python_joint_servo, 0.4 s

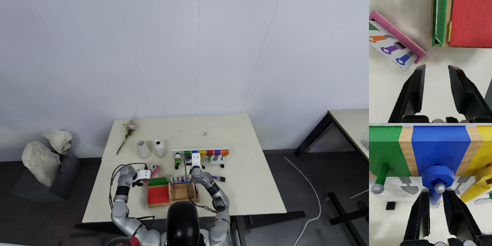R joints -70 -26 23 8 81 50 -65, 436 -72 147, 86 -1 -52, -2 -100 -1, 14. L joints -96 74 -81 34 -24 4 -85, 319 249 115, 3 -23 -97, -100 -7 -1, 30. Camera -54 -19 1076, 65 0 -76, -4 -100 -3
right.servo_j([-1.217, -0.447, 0.398, 0.139, 1.418, 0.872, -1.128])
right.gripper.move(0.014)
left.servo_j([-1.668, 1.292, -1.417, 0.586, -0.419, 0.075, -1.476])
left.gripper.move(0.030)

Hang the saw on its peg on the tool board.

right.servo_j([-1.231, -0.448, 0.407, 0.179, 1.396, 0.862, -1.092])
right.gripper.move(0.030)
